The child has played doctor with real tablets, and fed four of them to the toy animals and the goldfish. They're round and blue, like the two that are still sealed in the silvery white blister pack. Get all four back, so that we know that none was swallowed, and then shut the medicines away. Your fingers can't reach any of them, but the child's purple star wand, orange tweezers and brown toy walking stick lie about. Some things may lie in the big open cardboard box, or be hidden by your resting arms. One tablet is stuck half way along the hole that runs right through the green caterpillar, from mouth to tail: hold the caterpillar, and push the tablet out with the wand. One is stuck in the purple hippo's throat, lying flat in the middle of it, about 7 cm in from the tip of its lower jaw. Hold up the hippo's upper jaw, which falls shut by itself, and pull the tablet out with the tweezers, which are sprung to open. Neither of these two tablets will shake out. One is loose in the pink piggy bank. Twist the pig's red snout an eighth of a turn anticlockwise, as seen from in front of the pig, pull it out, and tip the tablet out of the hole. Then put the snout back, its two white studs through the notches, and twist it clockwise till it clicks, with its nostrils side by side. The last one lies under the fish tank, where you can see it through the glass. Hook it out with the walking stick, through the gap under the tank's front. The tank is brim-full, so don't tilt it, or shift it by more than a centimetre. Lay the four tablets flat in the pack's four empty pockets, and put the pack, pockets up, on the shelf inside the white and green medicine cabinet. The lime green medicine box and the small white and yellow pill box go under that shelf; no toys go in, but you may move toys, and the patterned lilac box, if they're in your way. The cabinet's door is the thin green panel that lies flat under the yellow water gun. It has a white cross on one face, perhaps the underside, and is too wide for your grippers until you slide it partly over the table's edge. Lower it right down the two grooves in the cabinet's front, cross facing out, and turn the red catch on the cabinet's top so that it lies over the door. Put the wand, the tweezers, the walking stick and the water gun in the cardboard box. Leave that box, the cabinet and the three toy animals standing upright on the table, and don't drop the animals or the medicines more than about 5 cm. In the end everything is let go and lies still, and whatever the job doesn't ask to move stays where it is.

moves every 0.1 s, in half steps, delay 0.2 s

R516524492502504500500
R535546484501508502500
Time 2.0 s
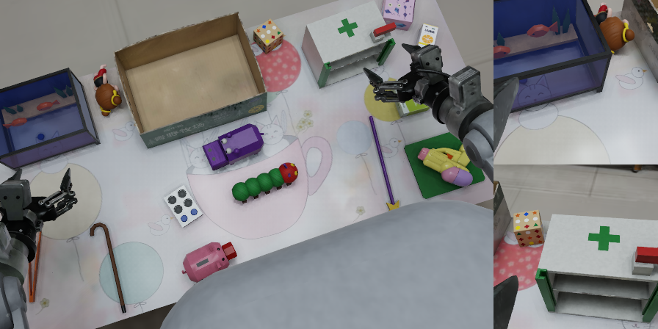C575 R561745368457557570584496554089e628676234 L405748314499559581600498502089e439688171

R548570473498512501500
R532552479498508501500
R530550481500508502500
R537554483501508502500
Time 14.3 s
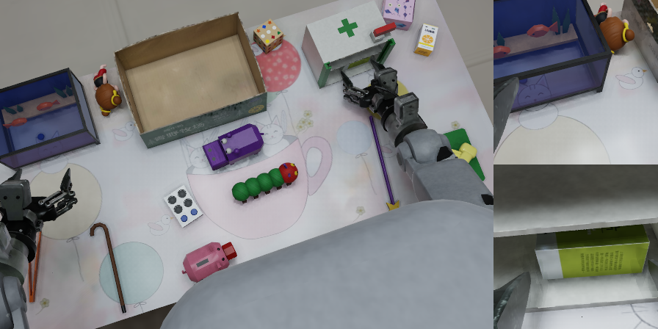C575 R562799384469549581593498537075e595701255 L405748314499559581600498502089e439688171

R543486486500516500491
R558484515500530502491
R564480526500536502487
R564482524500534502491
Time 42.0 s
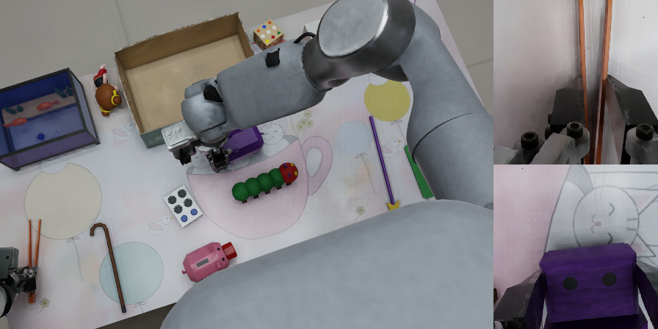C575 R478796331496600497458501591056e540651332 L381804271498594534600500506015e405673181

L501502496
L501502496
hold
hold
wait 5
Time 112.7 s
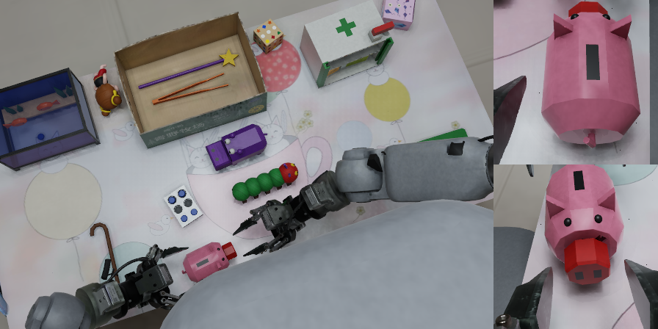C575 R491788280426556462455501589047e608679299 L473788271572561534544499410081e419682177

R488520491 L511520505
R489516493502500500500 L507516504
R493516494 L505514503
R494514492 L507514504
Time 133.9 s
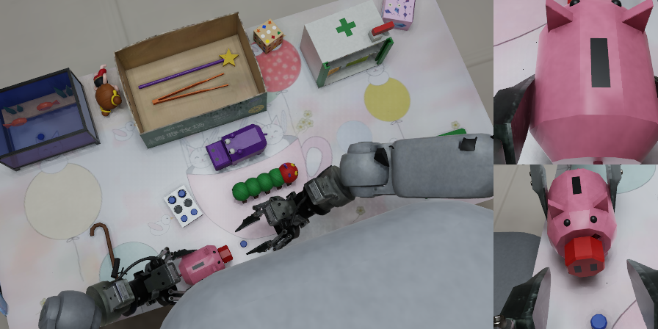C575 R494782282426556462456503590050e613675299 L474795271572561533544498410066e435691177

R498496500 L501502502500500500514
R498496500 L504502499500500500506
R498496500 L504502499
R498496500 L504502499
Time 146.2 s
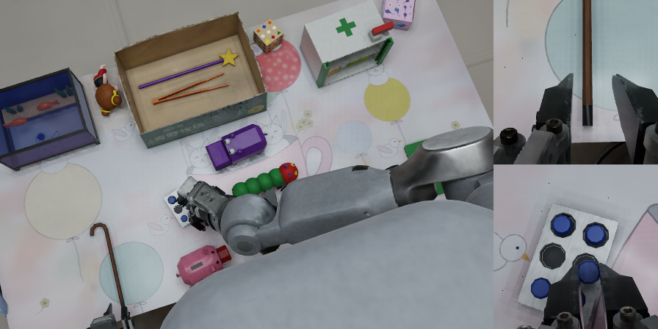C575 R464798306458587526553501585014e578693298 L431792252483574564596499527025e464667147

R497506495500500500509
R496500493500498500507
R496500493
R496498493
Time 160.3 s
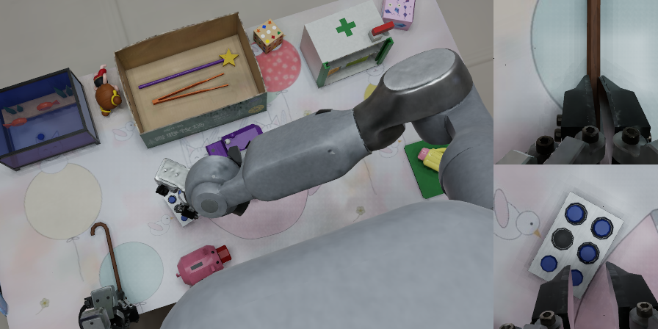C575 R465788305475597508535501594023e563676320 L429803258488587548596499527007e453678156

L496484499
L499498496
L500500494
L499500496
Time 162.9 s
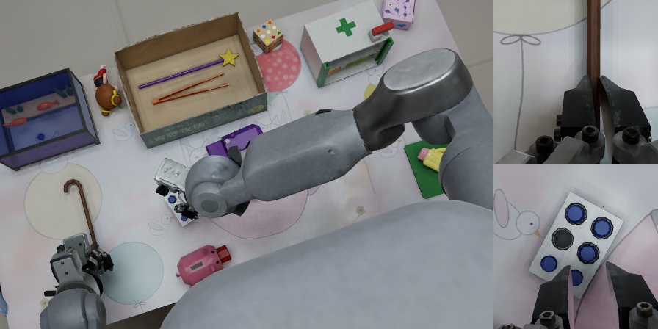C575 R465788305475597508535501594023e563676320 L415800284485587548595499532007e447691172

L485502533502498500493
L487502526
L493504519e480504516
L495502519e476502515
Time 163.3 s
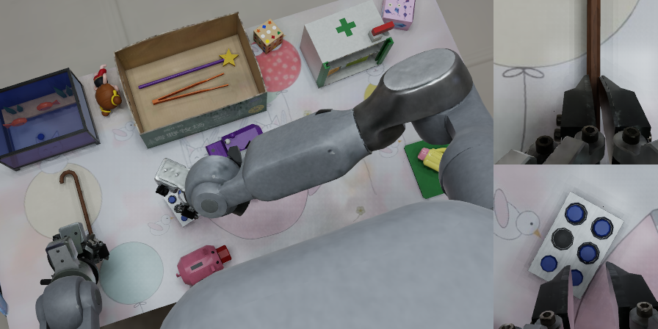C575 R465788305475597508535501594023e563676320 L412801289484586548595499533007e443693176

L492500516
L494500517
L494502515
L497502514
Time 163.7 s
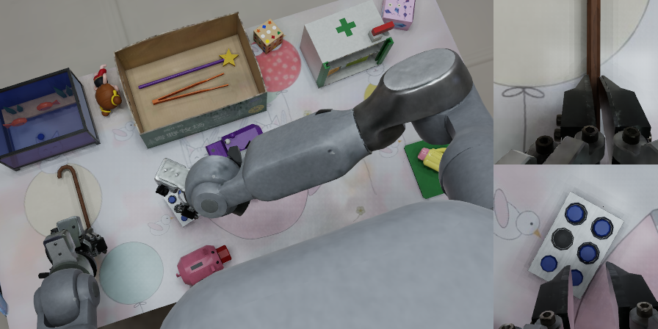C575 R465788305475597508535501594023e563676320 L411801292484586548594499533007e440693178

L498500510e482498508
L501502504e484498504
hold
hold
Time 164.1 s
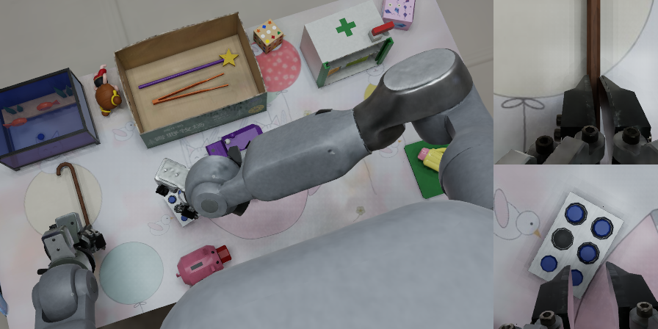C575 R465788305475597508535501594023e563676320 L410801293484587548594499533007e439694179

L501498504
L501498504
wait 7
L494508507500498502493
L490518514
L488516530
L486510540
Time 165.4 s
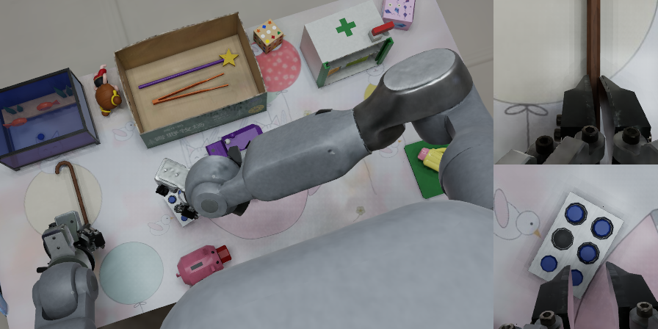C575 R465788305475597508535501594023e563676320 L409803295483586548594500533007e438694182

L483502551e474512545
L483502551e470510546
L480504548
L480504547
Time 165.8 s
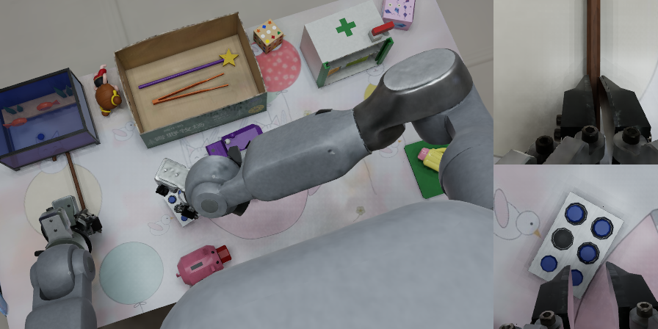C575 R465788305475597508535501594023e563676320 L407803303483586548594499534007e436697188

L482504547
L485504550
L483504549e475504549
L484504548e471500548
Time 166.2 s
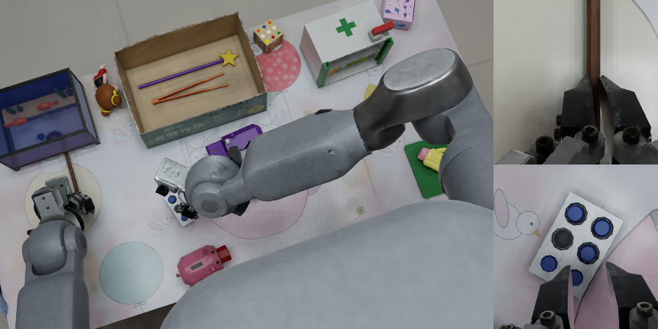C575 R465788305475597508535501594023e563676320 L402803314483586548594500533007e431699198

L472504522
L463502501
L459504482
L461502484
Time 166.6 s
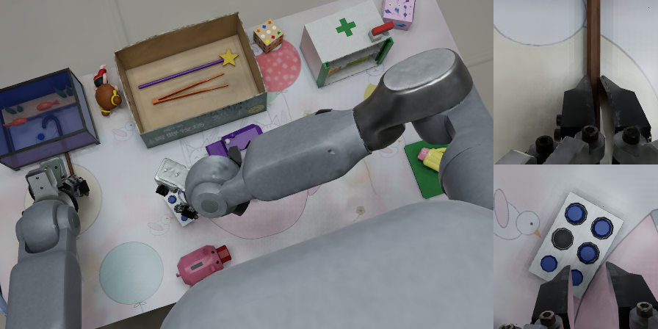C575 R465788305475597508535501594023e563676320 L398804320484586548594500533007e427699205

L480502474e473484483
L497502462e479482470
L514504454
L520506453
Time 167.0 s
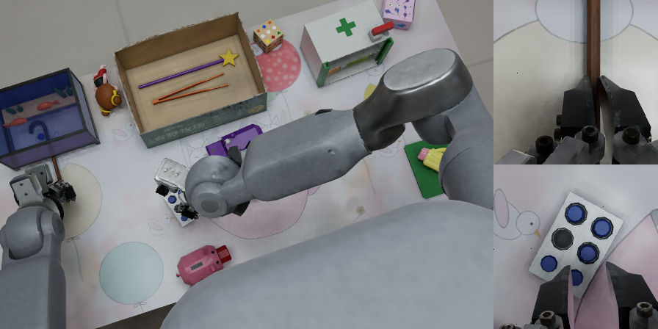C575 R465788305475597508535501594023e563676320 L393803317483586548594500534007e424697203

L517502457
L511502455
L513500456e488480464
L513502456e484478465
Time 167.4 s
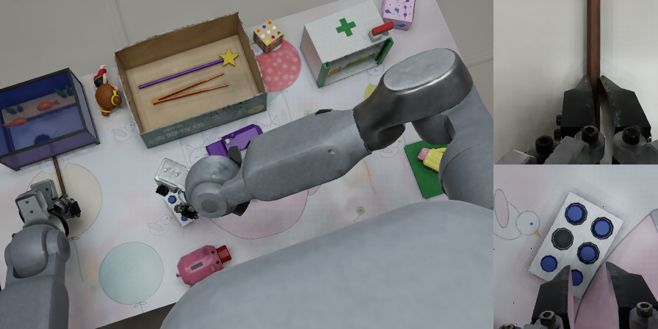C575 R465788305475597508535501594023e563676320 L396804309483586548594500533007e423694196

L516502454
L519504455
L518504453
L513502456
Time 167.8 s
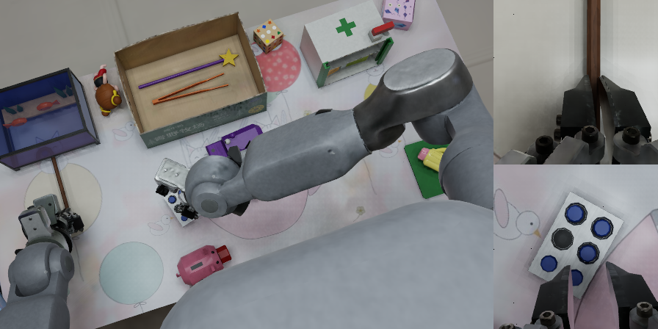C575 R465788305475597508535501594023e563676320 L399804300483586548594500533007e422690188

L513500456
L511500457e491480471
L507500471e488484483
L508502475
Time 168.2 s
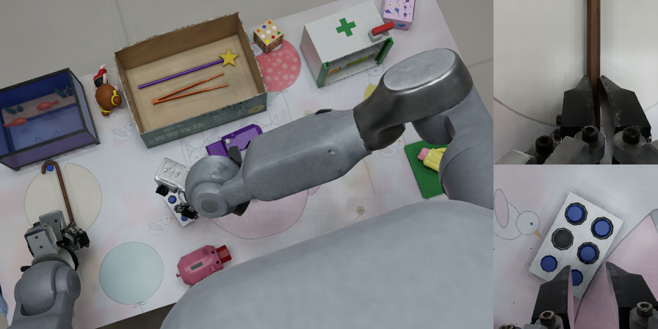C575 R465788305475597508535501594023e563676320 L401804293483586548594500534007e422688183

L512502476
L509504471
L506504477
L500490490
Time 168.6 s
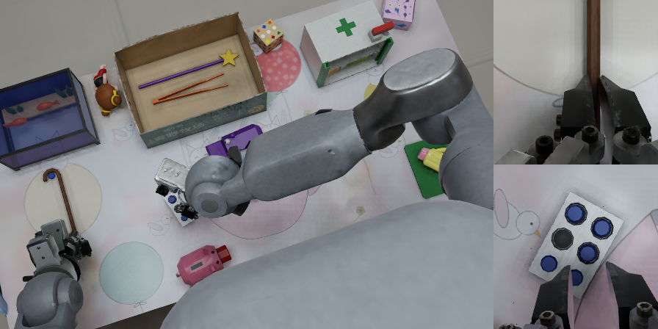C575 R465788305475597508535501594023e563676320 L403804289483586548594500533007e421685180

L496476499
L496480501
L498492500
L500502494
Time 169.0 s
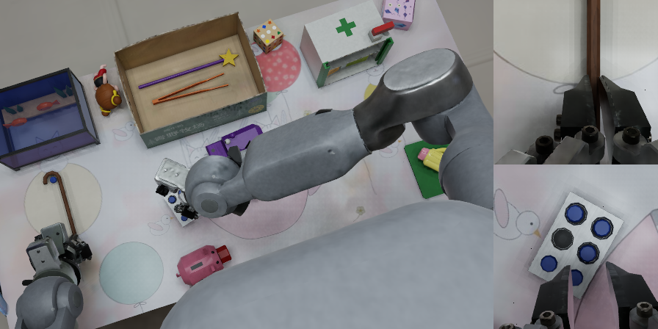C575 R465788305475597508535501594023e563676320 L403800289483586548594500533007e420684178

L500502494
L500502494
L500502494
L500502494
L499502496
L499502496
hold
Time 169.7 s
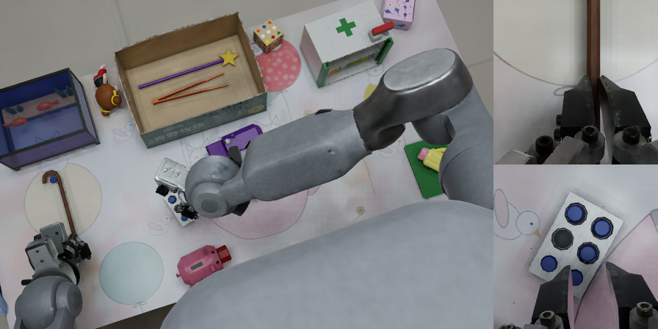C575 R465788305475597508535501594023e563676320 L403801288483586548594500533007e420683177

hold
L498456500
L498412500
L503382513502504500493
L512380519502506500493
L527390542500516500493e441454506
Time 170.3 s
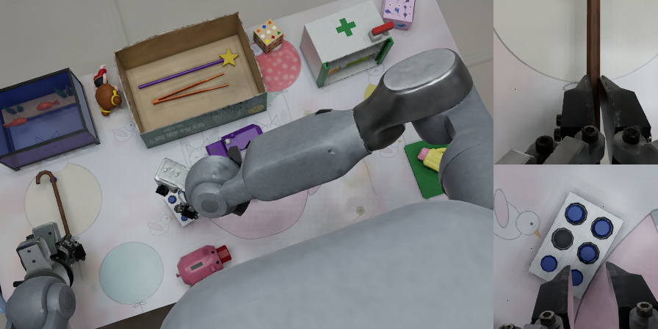C575 R465788305475597508535501594023e563676320 L403788287484587546594500533007e416678175

L542400562500526500493e426460533
L549414582500534502493
L561426587498536501493
L552442579500530502493e420470587
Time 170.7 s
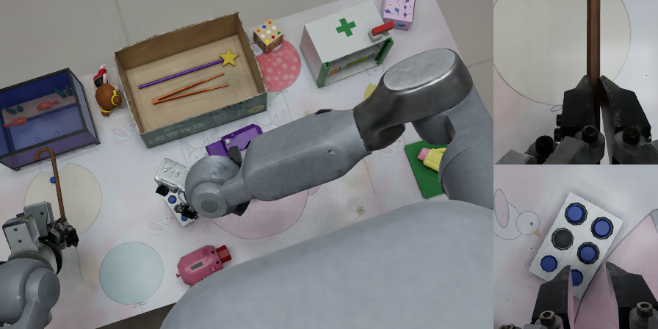C575 R465788305475597508535501594023e563676320 L408770295489588547598501522007e407671177

L540454570500528502493
L539466559498526501493
L525476541500516502493
L523478541500518502493e458464568
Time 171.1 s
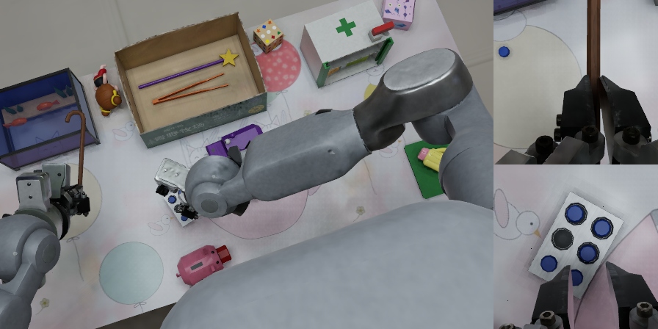C575 R465788305475597508535501594023e563676320 L418760309499588547600501501007e394666192

L536480546496522501493e453454587
L531468564497526503493
L518478544500518502493
L516484541500516502493
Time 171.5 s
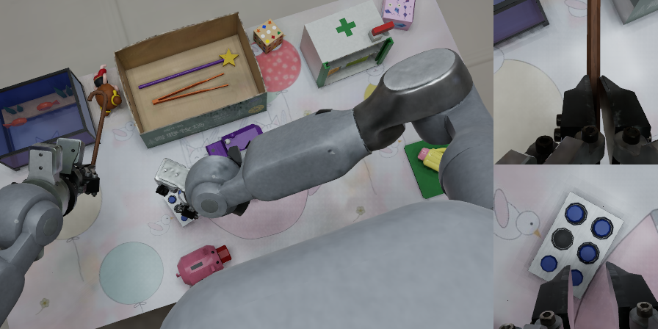C575 R465788305475597508535501594023e563676320 L426754319506589544599501484007e385658208

L529486549497522503493
L539476566497526503493e480450606
L520482544500516502493
L516486543500516502493
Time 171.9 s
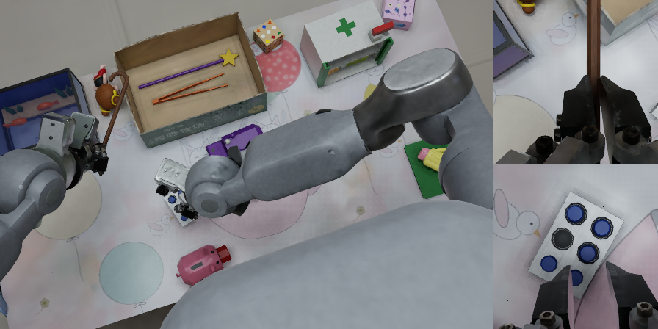C575 R465788305475597508535501594023e563676320 L432751328512590541596501470007e381652223

L529492549498522501493
L539482567500526502493
L533486566497526503493e510458599
L531490566497526503493e517460597
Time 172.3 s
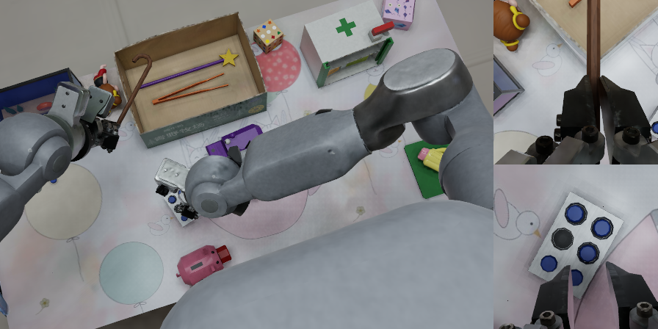C575 R465788305475597508535501594023e563676320 L439748338518591539590501457007e381646239

L531492567499526504493
L529502565497526503493
L531508566497524503493
L531510567499524504493e545466594
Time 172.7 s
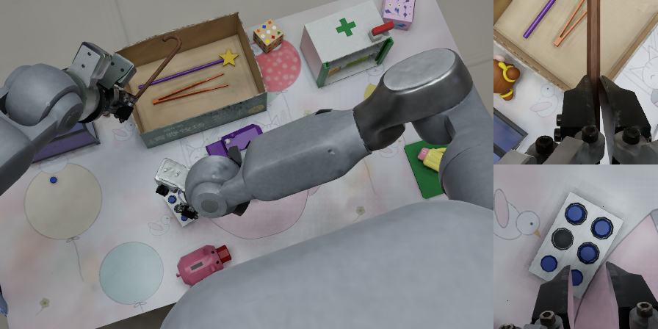C575 R465788305475597508535501594023e563676320 L447747349524592532580500440007e385640257

L522532553500518502493e545474583
L508554541499514504493
L503568530497512503493
L504572517498506501493
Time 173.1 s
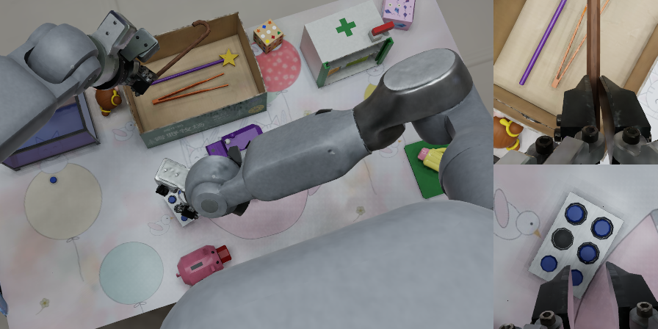C575 R465788305475597508535501594023e563676320 L454751359528592529571500430007e392638271

L497578505
L491584496e530534520
L495554497e522514518
L496550499
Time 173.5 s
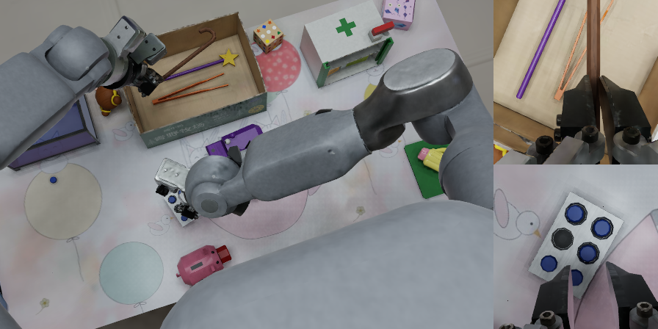C575 R465788305475597508535501594023e563676320 L455767362528592527569500427007e400644277

L497560503
L499568496
L495572495
L494574500
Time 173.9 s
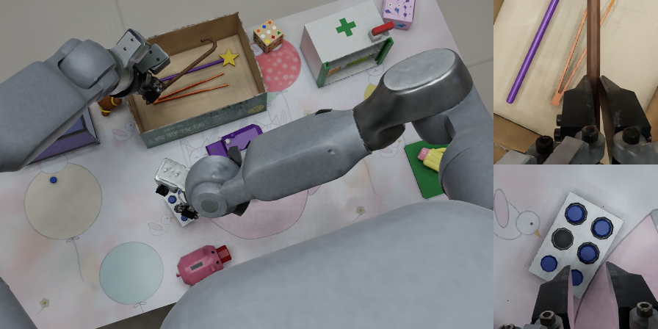C575 R465788305475597508535501594023e563676320 L455778362528592526569500427007e405650280

L497568497
L495556497
L496548501
L496530501500500502514
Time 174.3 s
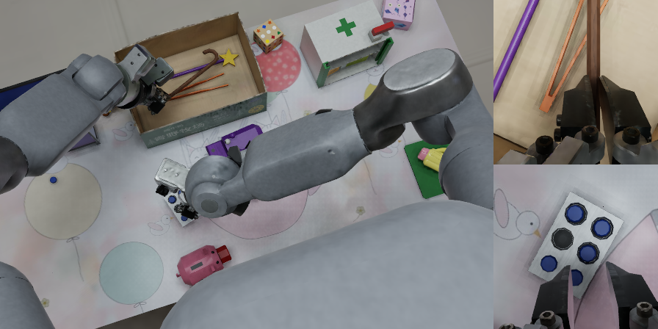C575 R465788305475597508535501594023e563676320 L455790362528592526569500427007e411657281

L497514497500500502514
L498500501500502502512e500508494
L500500500500502500505
hold
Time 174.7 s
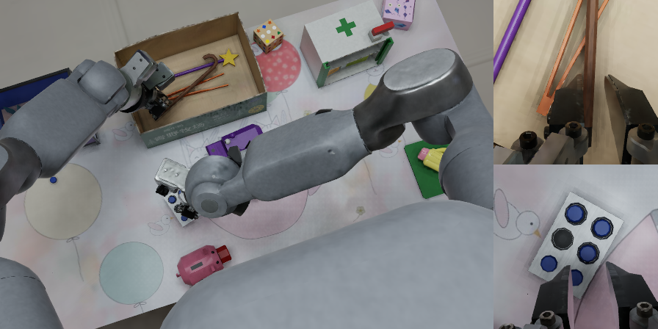C575 R465788305475597508535501594023e563676320 L454794362527593526568501427019e414661282

L496502499
hold
L500464502
L500430500
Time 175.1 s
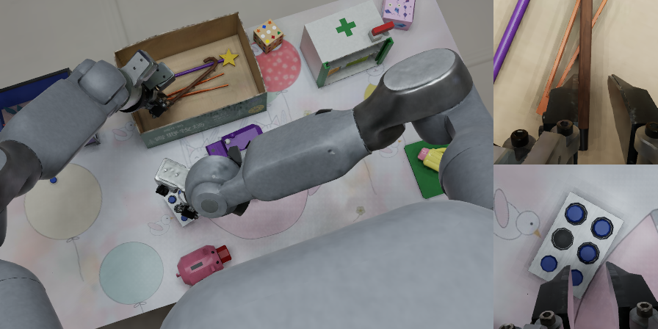C575 R465788305475597508535501594023e563676320 L454794362528593526568500427020e412660280

L502404509
L508402508
L511406505
L507406504
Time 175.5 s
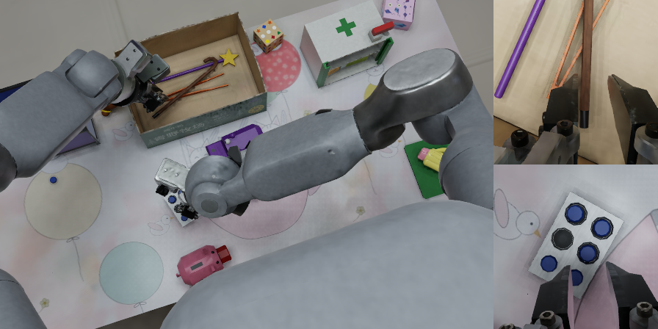C575 R465788305475597508535501594023e563676320 L453779362527593526569500427020e405652279

L505442505
L505476505
hold
hold
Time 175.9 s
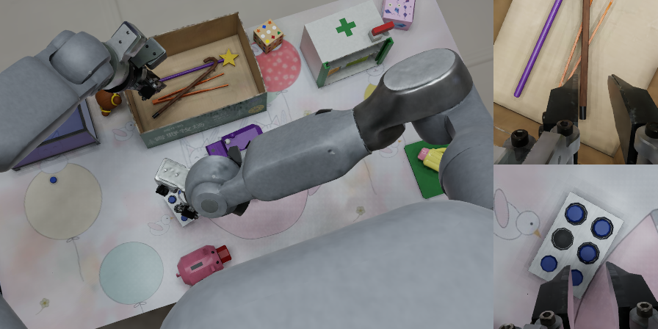C575 R465788305475597508535501594023e564676320 L454768363528592526568500427020e400645277

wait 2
R530498505501502502500 L476496482498492501500
R559494511503502505500 L452490467498484501500
R580494512503500505505e566460525 L438486460498480501500
R579492507502500507509e561454528 L444486461498480501500
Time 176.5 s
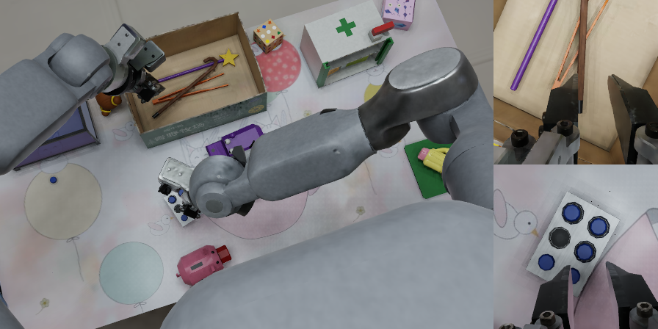C575 R470787307473596510536500593023e568674322 L449767359525593526572500431020e397645274

R578490511503498505508 L450490463498482500500
R580492510503500505500 L448492462498482500500e470476464
R576492509502500507505 L442500459498480501505e473474467
R579494507502500507505 L440502458498482501505
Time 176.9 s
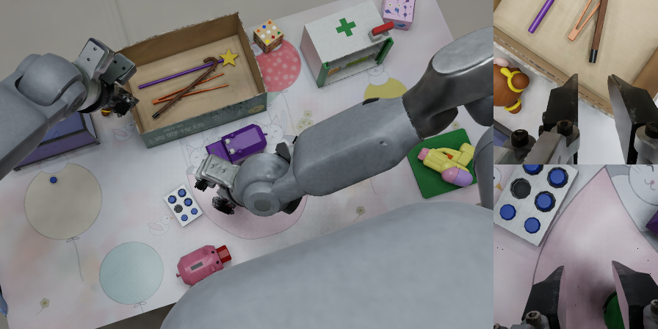C575 R484785309469594512537500593032e582667324 L437766351521594528582499443020e390642265

R580494510 L442504459498482501500
R578494509501502504506 L442512461498480501500
R574492510502502507505 L447518458496482501500
R580496510503502505500 L447520458496482501500e486490474
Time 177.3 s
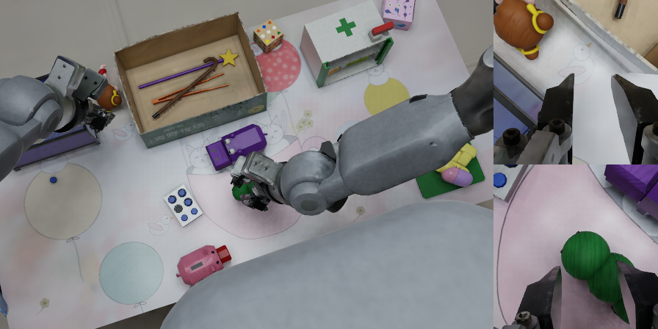C575 R497784311465593513537501593037e595662323 L426766344516594529588499453024e385639258

R581496508503500505505 L446524462498480501500e489490479
R578496509502500507500 L444530461498482501500
R580498510502502507500 L442532461498482501500
R581500512503502505506 L442538461496482501500
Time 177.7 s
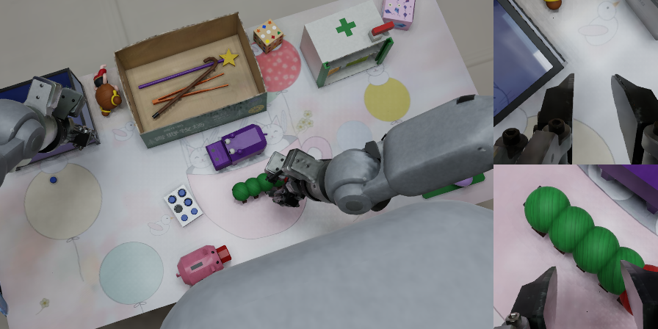C575 R513782313459590516537501593044e609654319 L415771336512595529594499466024e382639252

R580500510501502504505 L446542462496482501500
R580500512503502505500e561472455 L445542464498484501500
R581502514503502505505e559474453 L446544462498484501500
R584506511503504505505 L445544464498482501500
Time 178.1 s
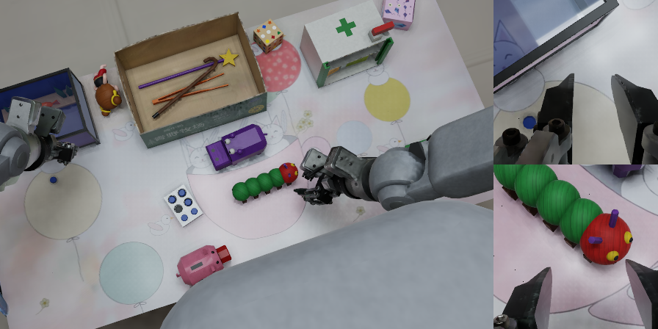C575 R526782315455588517537501593049e620648314 L406777330508596528597498477024e382641248

R581504514503502505500 L447546464498482501500
R584508511501502504506 L447546466498484501500
R587510514503502503505 L445546466497484503500
R586510511503502503500 L447546466497484503500
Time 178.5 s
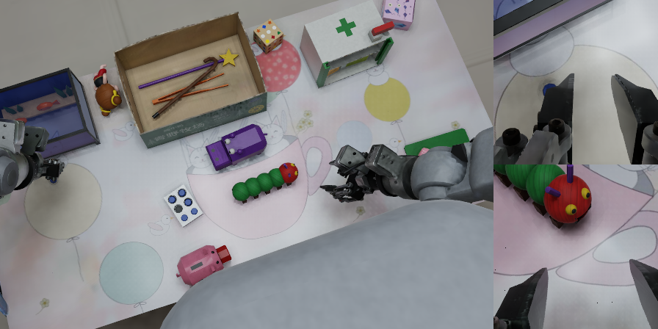C575 R542781318450584520538501592055e630642305 L395787322504596527599499489024e382645245

R585510507501502504500 L469528482498490501500
R586512509503502505500 L491512496
R588512510503502503500e522490468 L502500507
R587514507501502502500e520492470 L503500505
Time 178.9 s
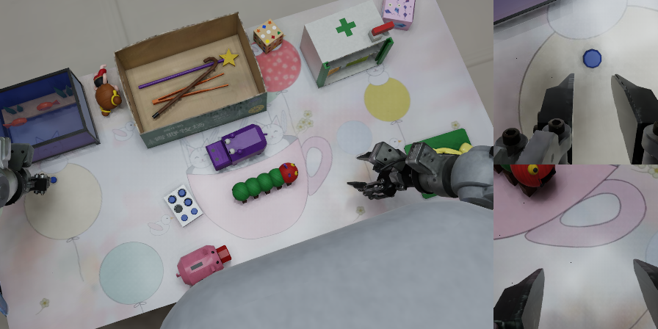C575 R556782320446581522539501592058e635638300 L388793317501597525600500497024e382647244

R585512513503502505500
R583512515503500505500
R585514513503502503500
R586516511503502503500
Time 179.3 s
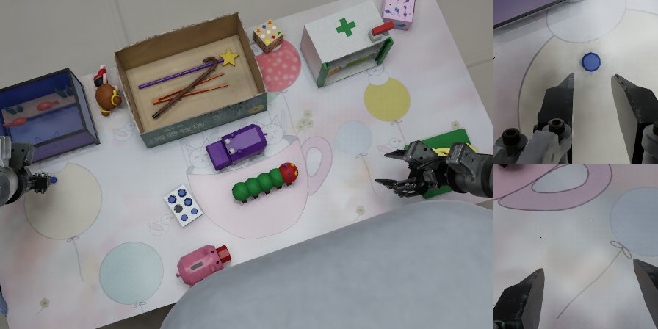C575 R569783322443579523539501592058e638637296 L388793317501597525600500497024e382647244

R587518505501500502500
R587518507501500502500
R580518510503502505500e501524486
R575518506e502528484
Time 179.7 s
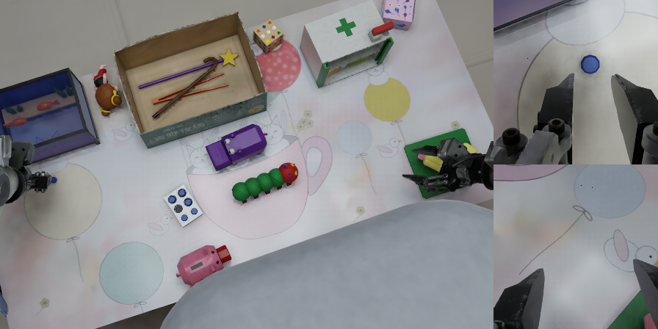C575 R586785325439575526540501592058e638638295 L388793318501597526600500497024e382648244

R554514505502502500500
R540510506501500502500
R534508504
R538510505502500500500 Le500492508
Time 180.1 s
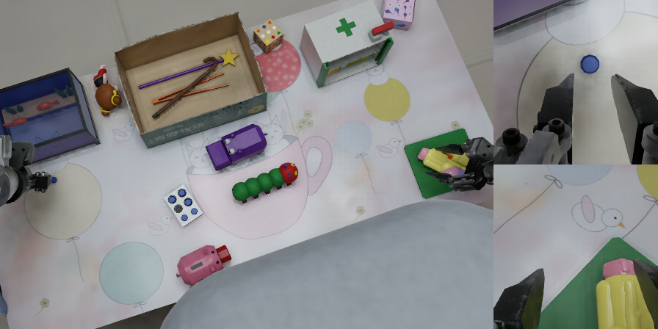C575 R597787326437573527541501591058e638642292 L388793318501597526600500497024e382647245

R532508504e511520466 Le500492508
R524506502501500502500 L496498501
R521504505 L496498501
R521506505 L496498501
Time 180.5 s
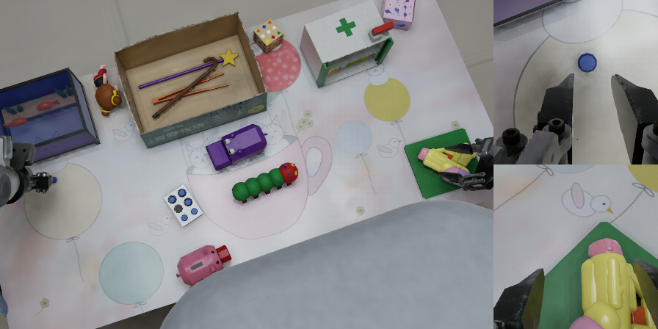C575 R602788326436572527540501592058e639645289 L389793317501597525600499497024e383647245

R516504504 L496498501
R516504504501502502500 L496498501
R516504504e505518470
R510504500
